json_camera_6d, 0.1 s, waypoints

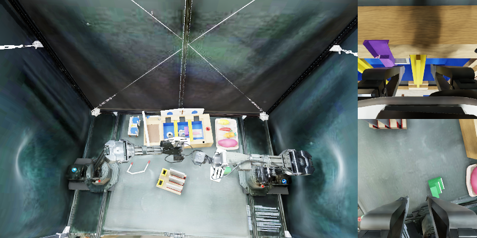R 185 253 980, -2 42 91, 32 -86 40, 24. L -14 105 1240, -5 -21 98, -100 5 -5, 46. Camera 1249, 3 -43 -90
{"right": {"position": [0.185, 0.253, 0.980], "rotation": [-0.948, -0.295, 0.116, 0.316, -0.858, 0.405], "gripper": 0.024}, "left": {"position": [-0.014, 0.105, 1.240], "rotation": [0.036, 0.977, 0.212, -0.998, 0.047, -0.046], "gripper": 0.046}}

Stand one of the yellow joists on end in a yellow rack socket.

{"right": {"position": [0.185, 0.254, 0.980], "rotation": [-0.946, -0.300, 0.119, 0.322, -0.857, 0.401], "gripper": 0.024}, "left": {"position": [-0.016, 0.101, 1.243], "rotation": [0.049, 0.977, 0.210, -0.997, 0.062, -0.055], "gripper": 0.046}}
